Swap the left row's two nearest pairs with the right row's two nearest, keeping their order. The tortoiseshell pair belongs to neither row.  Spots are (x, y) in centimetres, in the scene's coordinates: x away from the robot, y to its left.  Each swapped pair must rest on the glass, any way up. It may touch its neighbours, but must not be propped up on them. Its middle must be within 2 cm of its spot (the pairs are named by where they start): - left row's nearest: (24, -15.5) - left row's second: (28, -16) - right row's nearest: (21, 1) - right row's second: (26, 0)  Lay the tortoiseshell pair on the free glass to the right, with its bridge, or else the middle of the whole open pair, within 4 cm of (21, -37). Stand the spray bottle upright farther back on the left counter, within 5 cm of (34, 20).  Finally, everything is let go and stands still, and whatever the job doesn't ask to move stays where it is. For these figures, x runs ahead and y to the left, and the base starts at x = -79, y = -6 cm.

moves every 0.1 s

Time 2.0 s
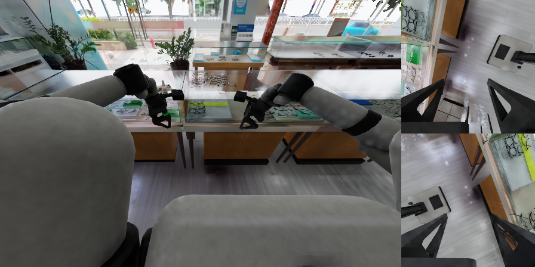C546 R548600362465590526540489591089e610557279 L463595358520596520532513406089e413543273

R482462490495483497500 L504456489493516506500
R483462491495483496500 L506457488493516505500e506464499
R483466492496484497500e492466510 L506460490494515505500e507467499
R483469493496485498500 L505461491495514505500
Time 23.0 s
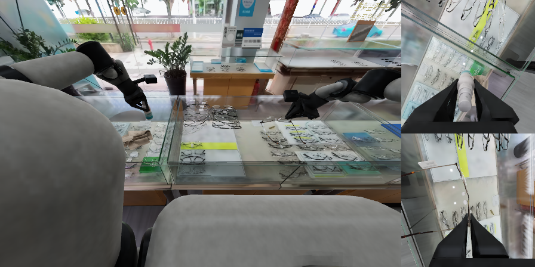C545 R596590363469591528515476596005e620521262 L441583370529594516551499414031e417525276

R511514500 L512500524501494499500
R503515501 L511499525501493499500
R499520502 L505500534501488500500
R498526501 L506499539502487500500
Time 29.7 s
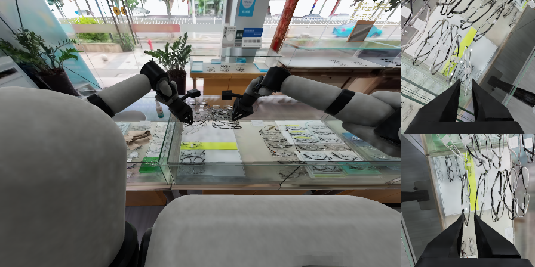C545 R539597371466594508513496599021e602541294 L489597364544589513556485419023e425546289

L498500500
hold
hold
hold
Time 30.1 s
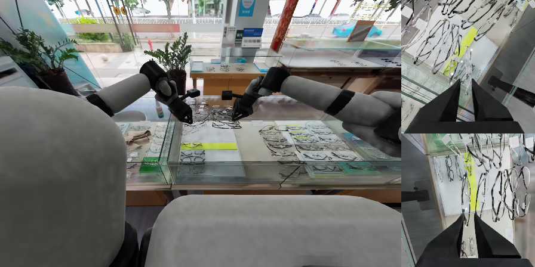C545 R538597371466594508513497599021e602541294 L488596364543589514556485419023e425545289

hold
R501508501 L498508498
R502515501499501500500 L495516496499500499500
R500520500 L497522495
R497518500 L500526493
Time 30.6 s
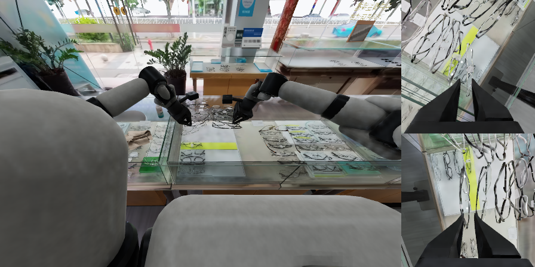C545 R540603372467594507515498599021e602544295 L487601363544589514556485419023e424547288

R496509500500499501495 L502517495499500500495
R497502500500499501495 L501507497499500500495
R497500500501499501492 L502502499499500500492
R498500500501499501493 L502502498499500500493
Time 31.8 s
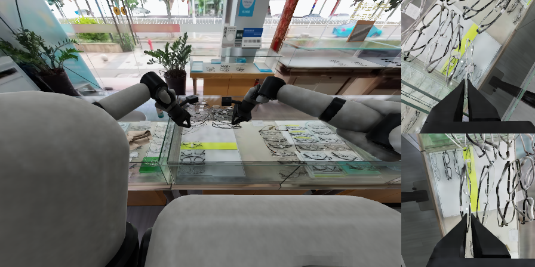C545 R539605372467594507514498599008e601544295 L487603363543589514557485419005e424548287

R499480500 L500482499
R499466500 L499468501
R499458501 L501455503
R502464502 L500457505e499472502
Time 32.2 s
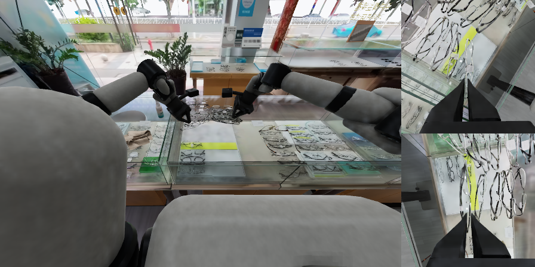C545 R539593372466594507513497599008e602539295 L488593362544589513557484419005e424544288

R501473501 L499469503e500475500
R500487499 L498485501
R500496499 L498494501
R500498499 L499498500
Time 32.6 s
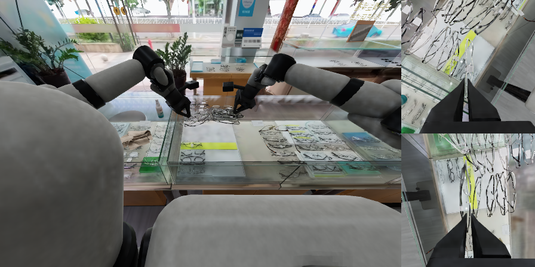C545 R539588372467594507513497599008e602537295 L487587363544589514556485419005e424538288

L499498500
hold
hold
hold
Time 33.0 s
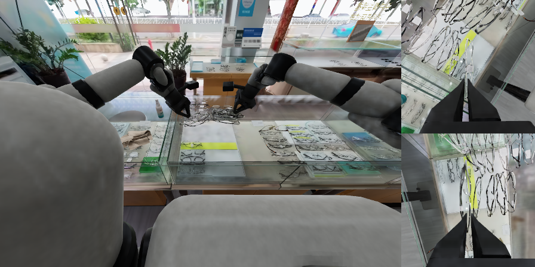C545 R539588372466594507514497599008e602536295 L487587362544589513556484419005e424538288

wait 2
L491500501500504500500
L482500502500507500500
R492501498 L468497505501510501500
R484501496500499500500 L463495506502513500500
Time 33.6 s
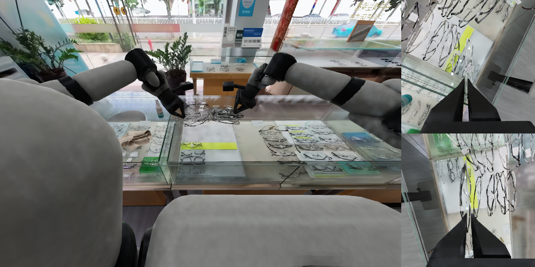C545 R538588371467594507515498599008e601536295 L480588363546589507545483412005e422533284

R483501497 L468497504501510501500
R473501495501497500500 L469499503500510501500
R467502494501497500500 L469499502500514500500
R465502493501496500500 L468498503501511500500
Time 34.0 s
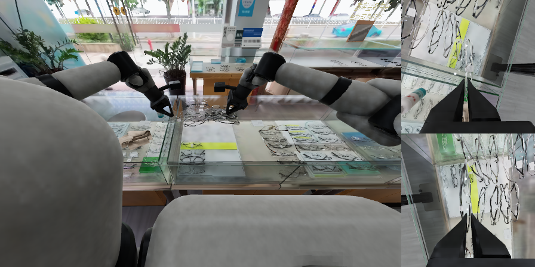C545 R528588369466594506512498599008e597537298 L467588364546589500530484406005e420529280

R465501493501496500500 L467499503500510501500
R465501494501497499500 L468499503500513500500
R463501495501496499500 L468498505501512500500
R463502495501496500500 L469501503500511500500
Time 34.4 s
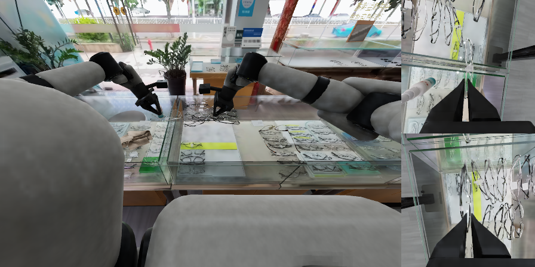C545 R513587365465594503506499600008e590538303 L454586365545589493514485402005e419529279

R466503496501498500500 L470501502500511500500
R467505495501498499500 L473501503500510500500
R473516497502498499500 L480501502500509499500
R479528499 L487501502500508499500
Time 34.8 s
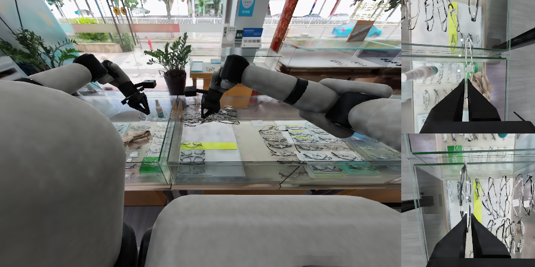C545 R501589363465594504503497600008e583541307 L442586365543589488502486401005e419530280

R490524499 L494502501500505499500e506496506
R498528499 Le506492505
R500531503 L504497503
R501531503 L506491506
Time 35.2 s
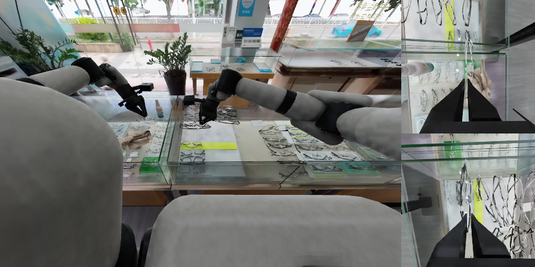C545 R500600363466594504504497600008e581546307 L439588364543589485500483401005e420529281

R500527499 L505496504
R498513501501499500514 L504499503
R498506502501498500514 L503499502e503496503
R499504502501499500509 L502499502e503496502
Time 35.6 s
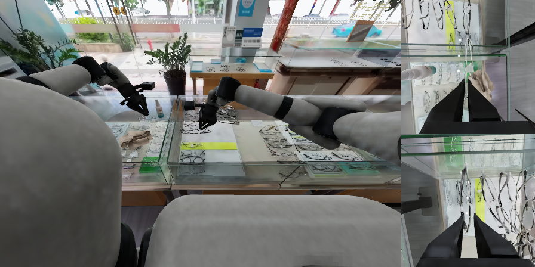C545 R500604363465594503503498600020e581549306 L441588365544589486498485401005e420529282

R500504502
R500504501
R500504501
R500492500 L510500500
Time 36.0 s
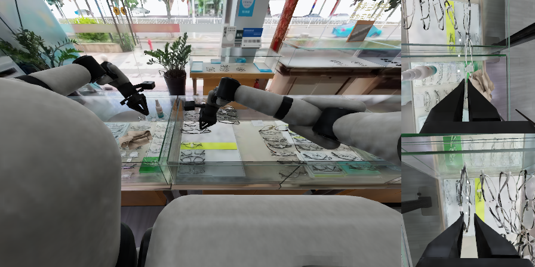C545 R500604363466594504503497600020e581549306 L441587365544589486498485401005e421528282

R499479500 L519500500
R507469501 L531501501
R513465500 L537501501
R519470502 L535501501
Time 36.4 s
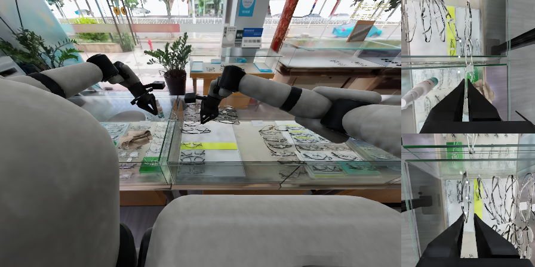C545 R502594363465594504502496600020e584543306 L452587366543589486498485401005e422528283

R528483503 L534500501e509493507
R533491502 L534500501e510492508
R539495504 L536498502
R525496502 L524497502
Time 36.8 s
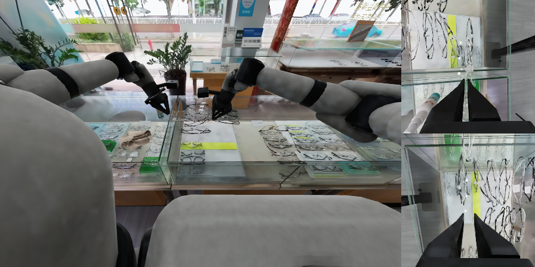C545 R516590365467594505504496600020e592539302 L466587367544589486498486401005e425526286

R524497501 L525501500
R527496500 L529503500
R536495502 L537502500
R527497502 L527500500
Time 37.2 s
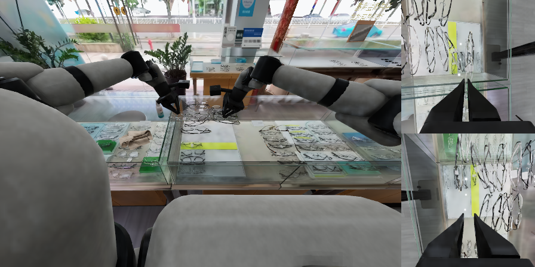C545 R528589367467594505504496600020e598537297 L477587368544589486498486401005e428527289

R524498500 L525501500
R527496500 L529502500
R536495502 L537502499
R526498501 L527501499
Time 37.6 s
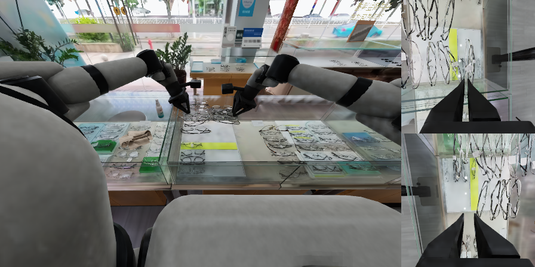C545 R539588368466594505504496600020e604535292 L488587369544589486498486401005e432527293

R524499501 L525501500
R529497501 L528502500e515498511
R538496503 L536502500
R529498503 L526501500
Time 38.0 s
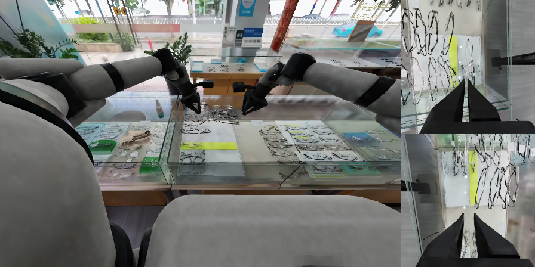C545 R548586369466594505502495600020e608533288 L499587369544589486498485401005e436527297

R526499502 L523501501
R529497502 L527502502
R538496503 L534502502
R528498502 L526501499
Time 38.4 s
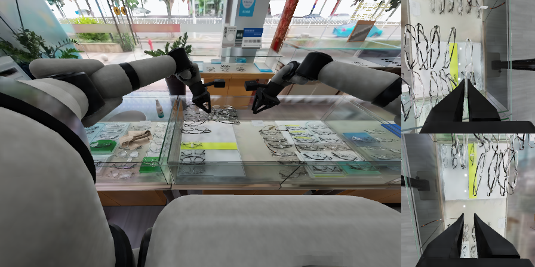C545 R561586370466594505503496600020e611531284 L512587369545588485497485401005e443529302

R523499501 L525501499
R525497502 L528503502
R532497503 L533503503
R523498501 L525501499
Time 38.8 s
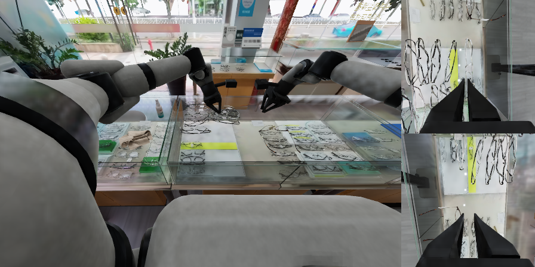C545 R570585372466594505502496600020e612530282 L521587370545588485498484401005e450530305

R515499500 L519511500
R512498500 L516522502
R512498500 L511522502
R506499499 L508524496
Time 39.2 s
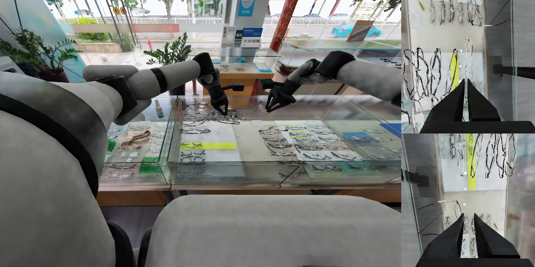C545 R575585372466594505503496600020e613530281 L529592371545588486497486401005e455533308

R502499499 L500522499
L496523499
R500498500 L498521498
R500498500 L500516498
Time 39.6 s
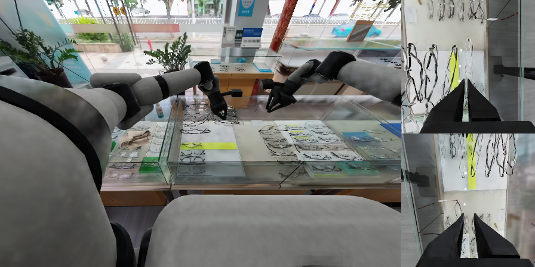C545 R576585372466594505503496600020e613530281 L529598371544589486499485401005e455536308

R500498500 L500511499
L499510499
Re498494500 L499512499
Re498493500 L499513498
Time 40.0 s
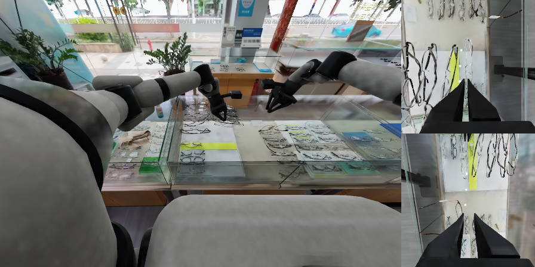C545 R576585371465594503503498600020e613529281 L529600371544589486499485401005e456538308

R500498501 L499514498
R500498502 L499512499
R499500501 L499509498499501501514
L499506498499501501514
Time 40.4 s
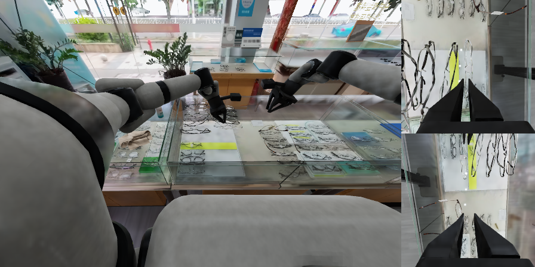C545 R576584372465594504503497600020e613529281 L529603371544589486499485401013e456539308

L500504498500501501509
L500504498
R501502499 L499504498
L500502499
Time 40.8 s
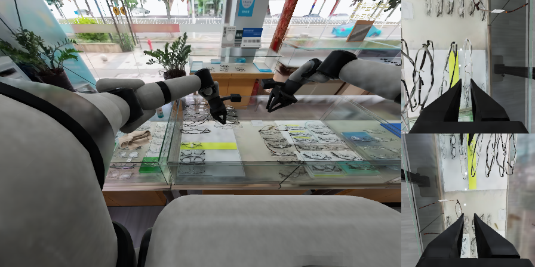C545 R576584372465594504503497600020e613528281 L529603371543589486498485401017e456539308

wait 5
L499491501
L499480503
L493469505500498500500
L488462508502496500500
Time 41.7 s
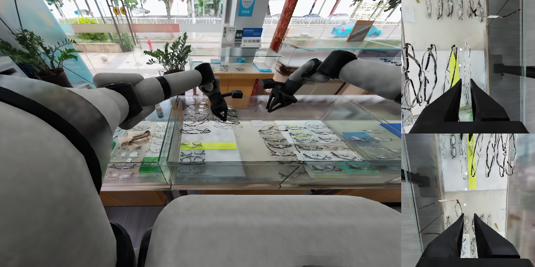C545 R576584372465594504503497600020e613528281 L529597371543589486498486401017e456536308

L489471506502496500500
R491502502500501500500 L476487505503492502500
R483504503501503500500 L466495502505488503500
R482504503 L465498504505488503500
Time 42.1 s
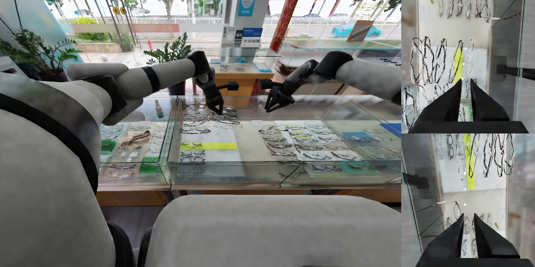C545 R574586373466594506506496600020e612529282 L521590373542591496507492401017e449531305

R473504503501503500500 L464501504504489502504
R467505506502506499500 L464503502504488502505
R461505506502504499500 L463502501504488502500
R461505506502504500500 L463500503505488502500
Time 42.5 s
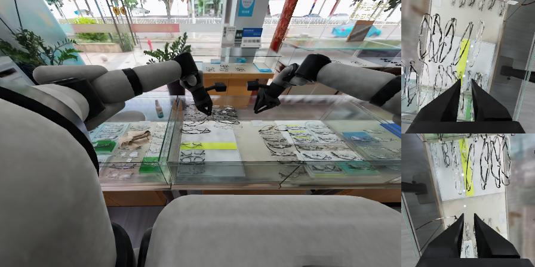C545 R562588375467594510514495599020e609531287 L508591373539592508521499402021e441531300

R463505507502506500500 L464499503505488502500
R462506506502505499500 L463500502505488503500
R474503503 L475501502503492502500
R477503504502502500500 L481502501502493501500
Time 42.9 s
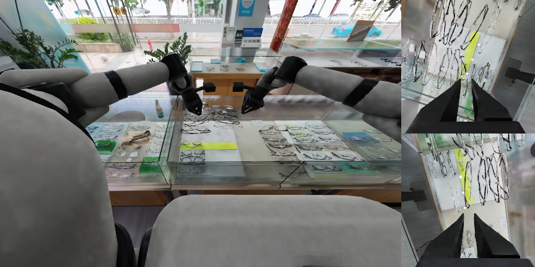C545 R549590377467594514520493598020e604535292 L498591374535592518533506406021e434531296

R480505506502505499500 L481502501502493501500
R479507504502504499500 L480503501502493501500
R479507502501502500500 L481503502502493501500e490508494
R486506502501503500500 L485502500502495501500e492508495
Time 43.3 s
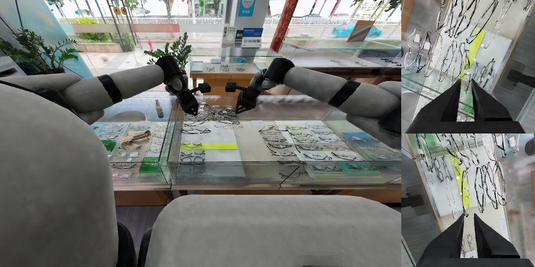C545 R542592379469593518525490596020e601537295 L493592374533591523539509408021e431533294

R492504501 L490502499501497501500
R496506500 L491504501
R499508500 L493505502
R498510500 L493506502
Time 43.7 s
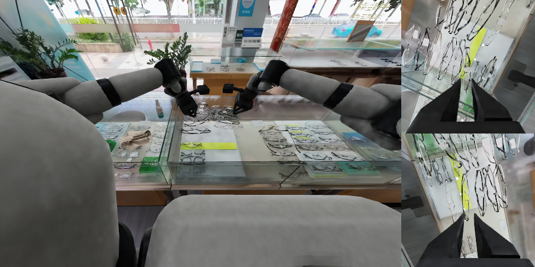C545 R540594379468593519526490596020e600539296 L492594374532592524540510409021e430534293

R498510501 L493507502
R499510501 L494506502
R500509501 L494507502
R500507500 L495504501
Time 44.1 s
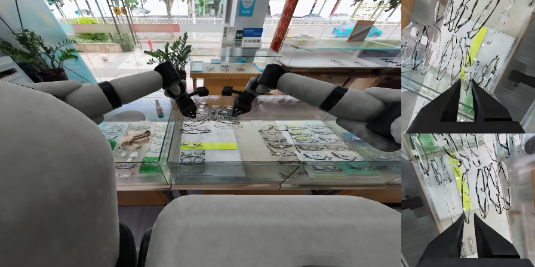C545 R540596379469593518526490596020e599540297 L491596374532592524541510409021e430536293

R500504501 L495502501
R500502501 L495501501
L495501501
L495501501
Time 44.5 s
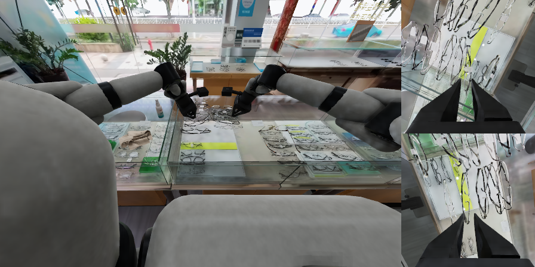C545 R540597379469593518527490596020e599541297 L491596374532592524541510409021e430536293

L495501501
L497501501
hold
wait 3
R499508500 L495508500500499500500
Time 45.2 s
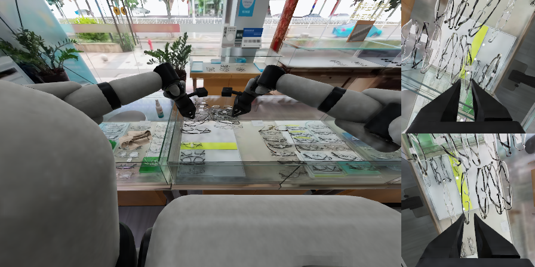C545 R540597380469593519526490596020e599541297 L490597374532592525541510409021e430536293

R498517501 L490516500500498500500
R499522501 L491522500
R501522501 L496522501
R501512501500501499495 L501512501499500499495
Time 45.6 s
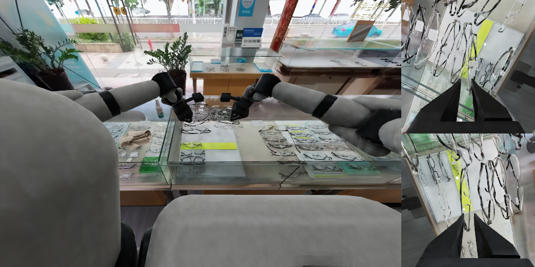C545 R540605380469593518526490596019e598545297 L486604375530592526544510411021e429539292

R501504500500501499495 L503505499499501499495
R500500500500500500492 L504500499500501500492
R501500500500500500494 L504500499500501500493
R501500500500501500495 L504500498499501500494
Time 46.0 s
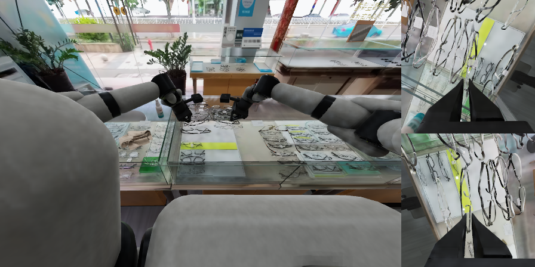C545 R539605380469593519526490596009e598545298 L485605375530592526544510411008e429540292

R502500500500501500495 L504500497499501500495
R501500500500500500495 L504500498500501500495
R501500500499500500495 L502501499
R499500500500500500495 L501501499
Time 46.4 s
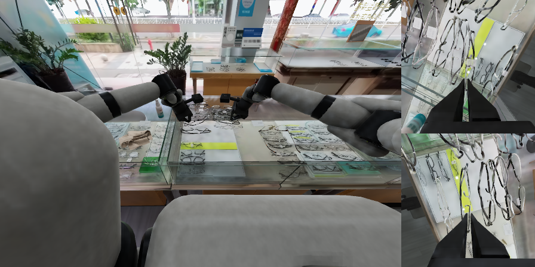C545 R539605380469593519526489596006e598545298 L486605375530592525544510411005e429540292

R501500500500500500495
R501490500500500500506 L501491499500500500506
R500480500 L501482499
R499467500 L500467500
R498458500 L498456503
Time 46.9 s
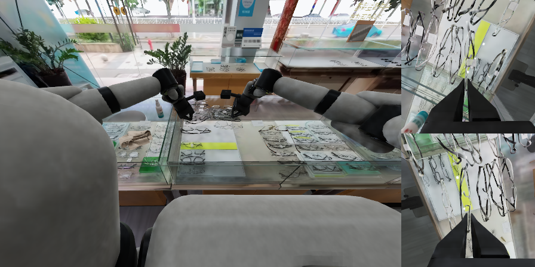C545 R539598380470594518526490596006e598542298 L488599374531592524542509410005e429537292

R498462502 L497460505
R499472501 L495468505
R499486499 L496484501
R499494498 L496492501
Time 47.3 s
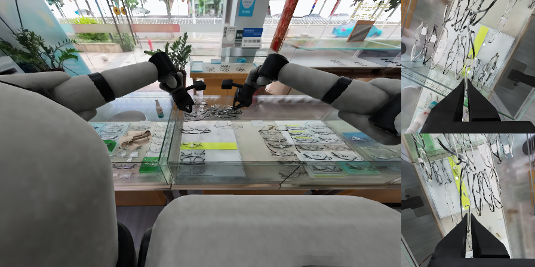C545 R539589381470593519526489596006e598537298 L488590375531592525542510410005e429532292

R499498498 L496495502
R499498499 L497495502
R499498499 L497495502
R499498499 L497496502
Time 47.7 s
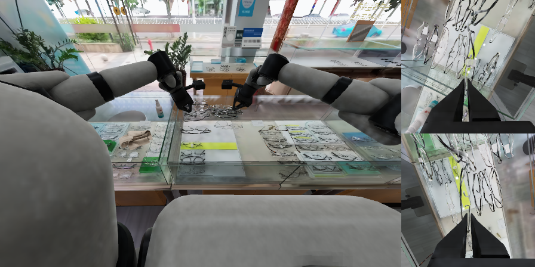C545 R539589380470593519526489596006e598537298 L487589375531592525543510410005e429531292

R499498499 L499497501
R499498500
hold
hold
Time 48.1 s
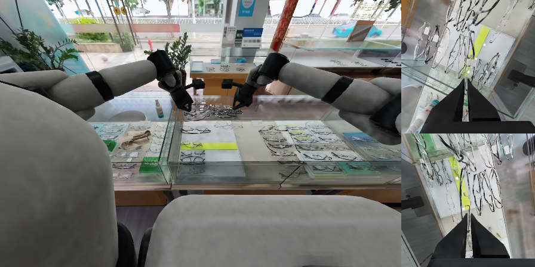C545 R539589380469593519526489596006e598536298 L487589375531592525543510410005e429531291

hold
hold
L488500500500503500500
L477501501500506500500
R492500499500499500500 L465501503500508501500
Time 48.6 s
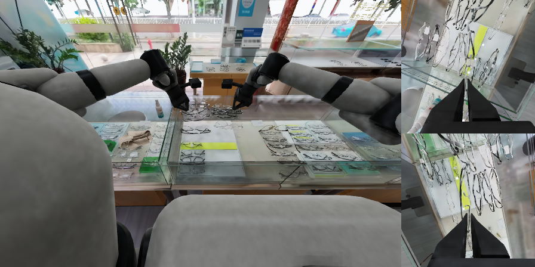C545 R539589380469593519526489596006e598536298 L482587375534591523537509408005e427529289

R484500498500497500500 L461504502499508501500
R479501498500496500500 L459504502500508501500
R471502496499494500500 L460504501500509501500
R467503496500493499500 L461505501500509500500
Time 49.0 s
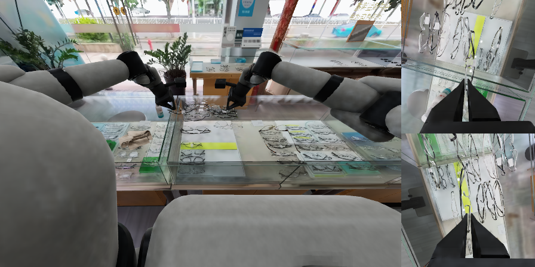C545 R530588379467593516521490597006e594537300 L467587376536591519525510404005e423526283

R464502497500493499500 L461505502500509500500
R475502498500495499500 L472506500499505501500
R476502499500495499500 L475506500499505501500
R470503498500494499500 L475504501500508500500
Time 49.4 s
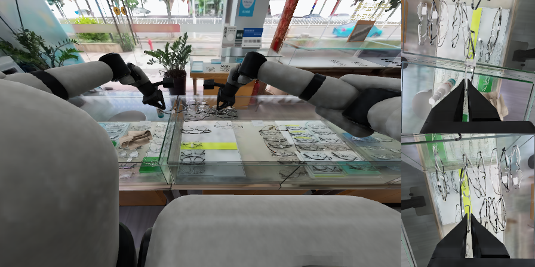C545 R520588378467593514514491599006e589537304 L457587376537592516516510402005e421526281

R464503497501493500500 L467505502500508500500
R471501496501494500500 L475507499499505500500
R476510499501495499500 L482507499499503500500
R474519499500494499500 L485506499500505500500
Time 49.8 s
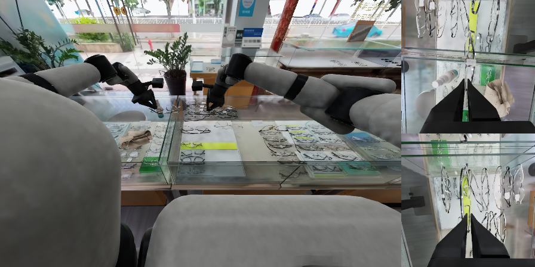C545 R507589377466593512506490599006e581538307 L447586377538591513508511401005e420527280

R477519498500495500500 L486504500500504500500
R485526497500496500500 L493506499
R497534501 L499506499
R501532500 L501505499
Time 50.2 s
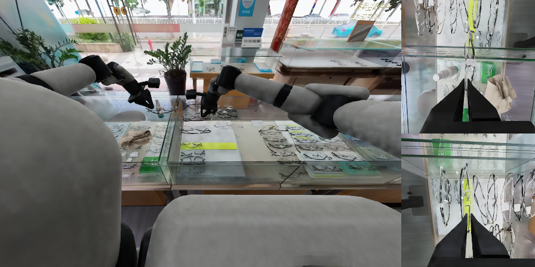C545 R502599376465593509502491600006e577543308 L443587377539591512506510401005e420528280

R501525499 L500505499
R500519502 L501505500
R500513502501500500514 L501505500
R499509499501500500513 L499503499
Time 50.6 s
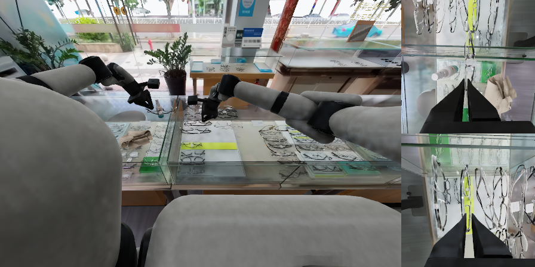C545 R503604376466593509503491600014e577546308 L443587377538592512506510401005e420528280

R499505500501499500509 L500502499
R500504500
R500504500
R500504500
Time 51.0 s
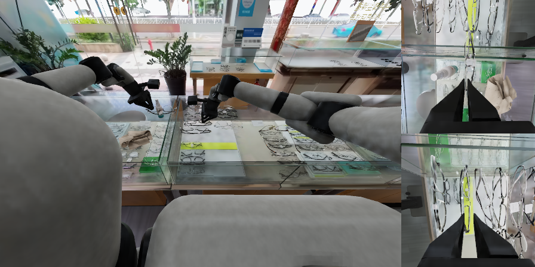C545 R502605376465593510503490600018e578546308 L443588377538592512506510401005e420528280

R500493498
R500481497
R505469497500500500506 L509500501
R512464498500500500506 L517500501
